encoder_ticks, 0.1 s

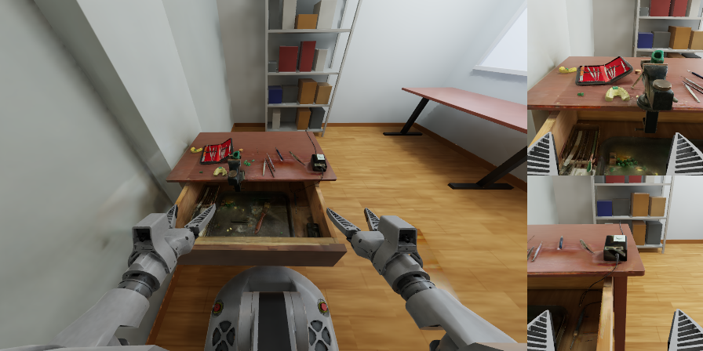R joints -127 3 8 -163 5 -17 5, 346 -261 79, 93 -1 -36, -1 -100 0, 119. L joints 127 -4 -9 -164 -6 16 -6, 352 259 98, 95 0 -33, 0 -100 1, 119. Base. Camera 54 24 512, 74 0 -67, 0 -100 -1
605,2087,2135,196,2101,1852,2107,119,3492,2005,1951,185,1977,2229,1978,119,0,0,2048

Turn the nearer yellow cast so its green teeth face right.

605,2087,2135,196,2101,1853,2107,119,3492,2005,1951,185,1977,2229,1978,119,9,-5,2047
